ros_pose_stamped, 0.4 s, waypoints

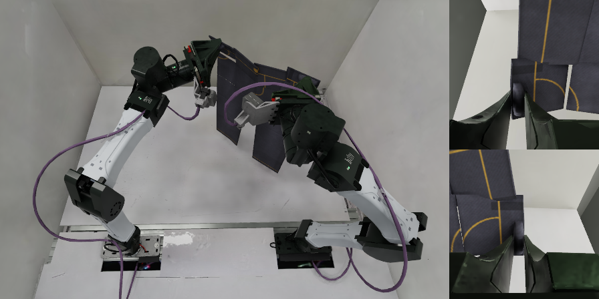R 269 -194 547, 100 -2 0, 0 2 100, 12. L 414 -1 530, 30 -94 18, 18 -13 -98, 13. Camera -133 8 955, 49 -4 -87, -3 -100 3
right_pose: {position: {x: 0.2695, y: -0.1942, z: 0.5473}, orientation: {x: 0.501, y: 0.501, z: 0.491, w: 0.507}}
right_gripper: {position: 0.0115}
left_pose: {position: {x: 0.4143, y: -0.0006, z: 0.5303}, orientation: {x: -0.059, y: 0.637, z: -0.750, w: 0.170}}
left_gripper: {position: 0.0134}

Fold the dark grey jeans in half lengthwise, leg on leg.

right_pose: {position: {x: 0.3171, y: -0.2291, z: 0.5418}, orientation: {x: 0.501, y: 0.502, z: 0.490, w: 0.507}}
right_gripper: {position: 0.0000}
left_pose: {position: {x: 0.4640, y: -0.0330, z: 0.5246}, orientation: {x: -0.060, y: 0.635, z: -0.750, w: 0.173}}
left_gripper: {position: 0.0000}
